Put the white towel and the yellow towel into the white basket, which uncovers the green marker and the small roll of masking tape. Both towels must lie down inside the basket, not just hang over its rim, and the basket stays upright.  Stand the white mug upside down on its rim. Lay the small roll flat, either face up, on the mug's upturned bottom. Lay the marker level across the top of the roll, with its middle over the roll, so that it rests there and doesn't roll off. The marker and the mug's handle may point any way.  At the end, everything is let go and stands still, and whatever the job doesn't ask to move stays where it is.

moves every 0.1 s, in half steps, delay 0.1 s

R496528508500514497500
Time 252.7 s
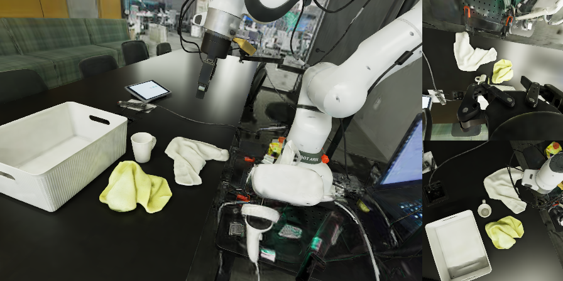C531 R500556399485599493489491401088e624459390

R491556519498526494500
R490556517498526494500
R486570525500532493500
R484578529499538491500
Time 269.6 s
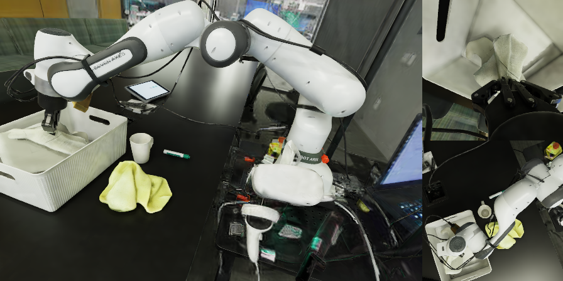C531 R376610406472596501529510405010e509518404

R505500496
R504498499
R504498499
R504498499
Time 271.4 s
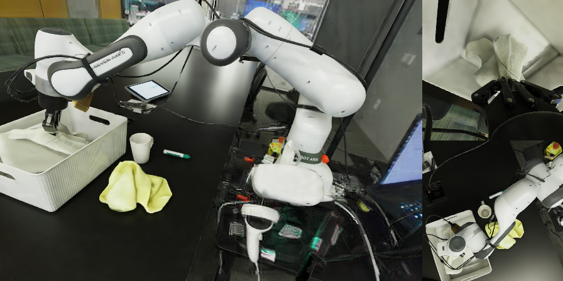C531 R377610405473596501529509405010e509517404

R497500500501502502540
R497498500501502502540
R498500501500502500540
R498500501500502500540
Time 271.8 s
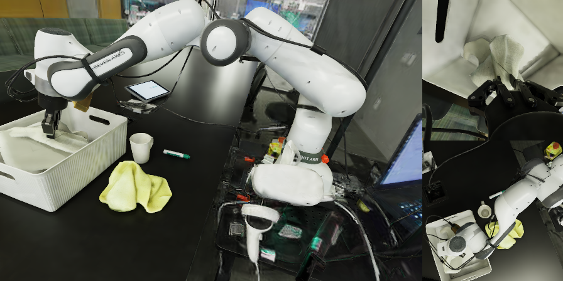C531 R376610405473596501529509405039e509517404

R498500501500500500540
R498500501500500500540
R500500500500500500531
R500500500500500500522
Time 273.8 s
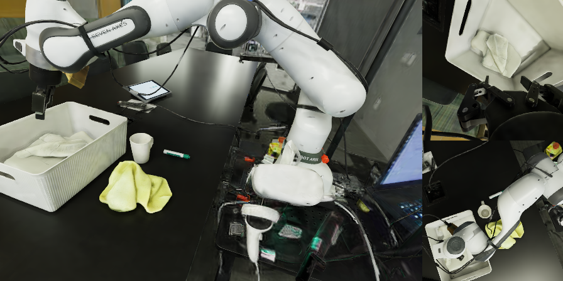C531 R377585405469595504535515408088e514501403

R607452509532450489500
R609470510533450491500
R606480510534448493500
R605486508533448494500
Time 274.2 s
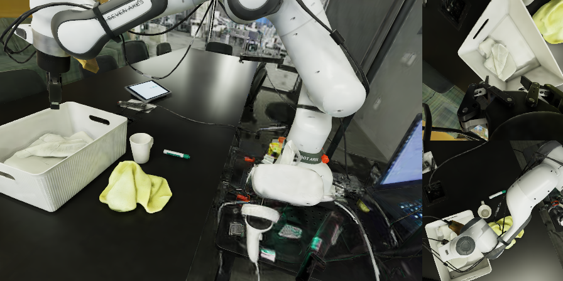C531 R389578406472595512555526420088e522486402

R602488508533446494500
R600492509533446491500
R599494510533446491500
R593500509533448491500
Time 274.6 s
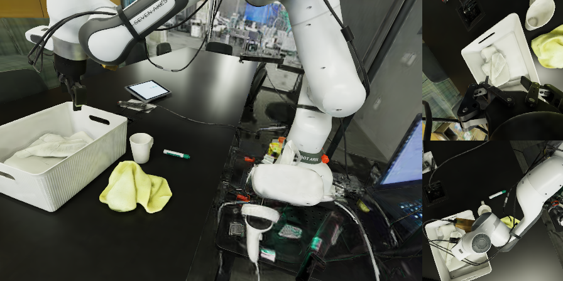C531 R402578407472594520573534440088e531476401

R590504509533448491500
R588512506532448489500
R587516504533448488500
R584522501532448487500
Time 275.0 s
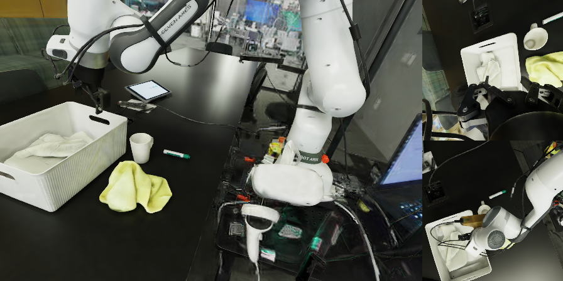C531 R414580409472592528586537464088e538469400

R582526500532448487500
R579532500532448487500
R576536499531448485500
R575544498533450484500
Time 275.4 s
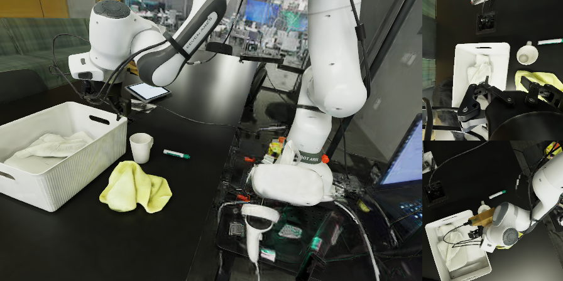C531 R427587410472589536594534490088e542466399

R572548497532450482500
R548532495523462488500
R544534496521464488500
R542538500523462488500
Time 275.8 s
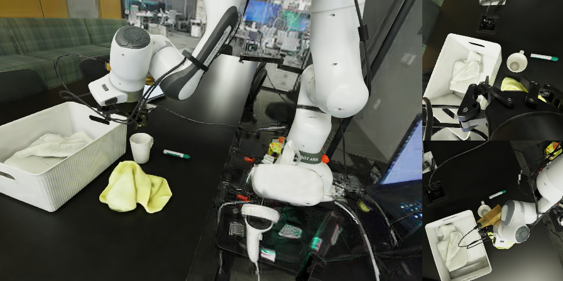C531 R438595410472587542596525511088e544465398

R533532498520468490500
R536542496521466488500
R536550496521466488500
R531548495519470489500
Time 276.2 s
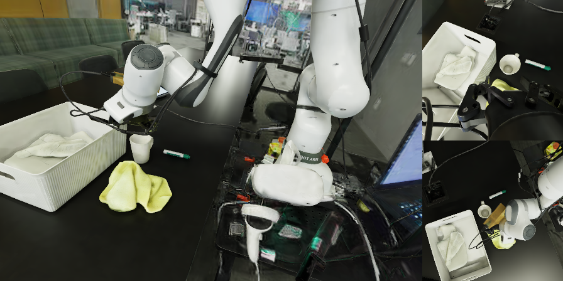C531 R446601411472584546594516529088e544465397

R532558497521470488500
R529564496521470488500
R525562497522472489500
R511560505517478493500
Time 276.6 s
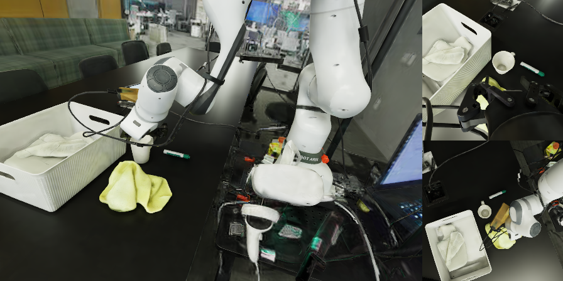C531 R454610411471582550590506543088e542466396

R493552510512484496500
R479544512509490499500
R472536513507492500500
R466530507506492501500
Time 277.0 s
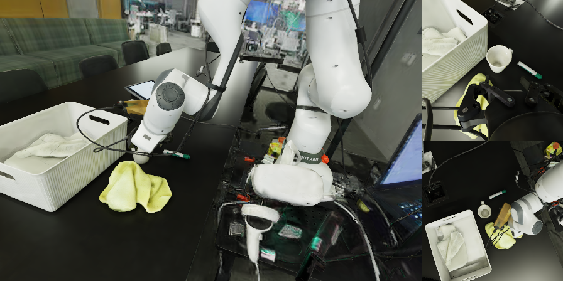C531 R457617413472581552588501547088e538469396

R462528505507492503500
R462526502505494504500
R462526502504494502500
R462526502504494502500
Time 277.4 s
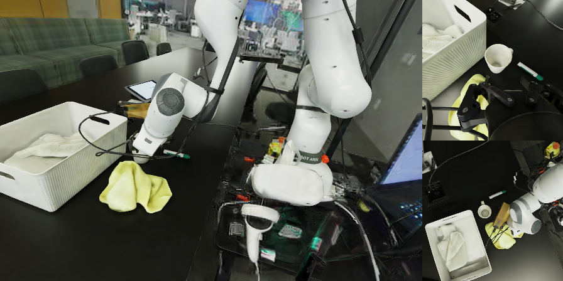C531 R457620415472580552588500548088e536471396

R462524502504494502500
R463518500504494505500
R465514496504494505500
R465510493502494503500
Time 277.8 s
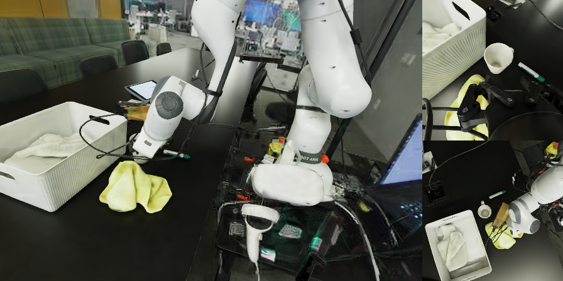C531 R457621416472580553588499548088e534472396

R465508493502494503500
R465506493502494503500
R465506493502494503500
R471508494
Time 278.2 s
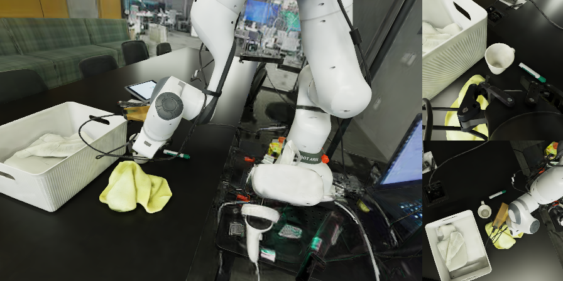C531 R455621415470580553587500549088e533473396

R480508497
R489506498
hold
hold
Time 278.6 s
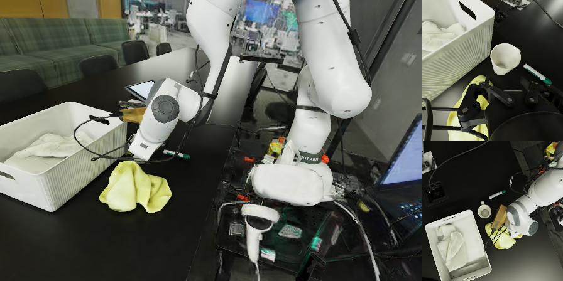C531 R452623415469579553586500551088e532474395

R503496500
R504494502
R506494501
R506494501
R506496501
R506496501
R506496501
R506496501
R496504518
R487514534
R489514533
R481518538
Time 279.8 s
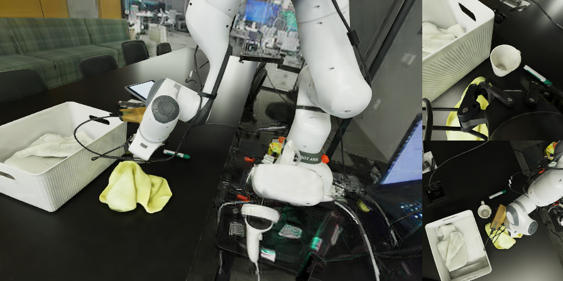C531 R452623418469578554586499551088e531475396

R474522536
R474524529
R472526525
R474526522
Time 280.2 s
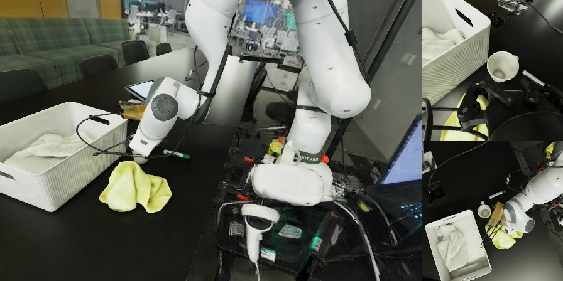C531 R450623423469577555587499550088e531476397

R472524520494498499500
R476522515493498497500
R478520514495498496500
R479520515495496496500
